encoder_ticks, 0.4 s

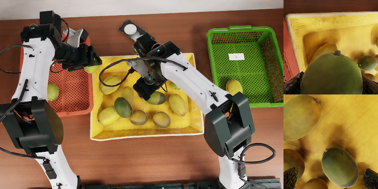R joints 31 121 103 -67 -8 -12, 354 -4 108, 0 17 -98, 70 -71 -13, 78. L joints 4 121 110 -72 31 4, 436 190 162, 13 -51 -85, -8 -86 50, 57. Camera 41 24 898, 35 0 -94, -4 -100 -1
2403,3422,3218,1283,1956,1911,78,2089,3420,3294,1226,2398,2090,57

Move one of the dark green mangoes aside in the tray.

2431,3471,3352,1217,1921,2194,79,2089,3420,3295,1226,2398,2090,52
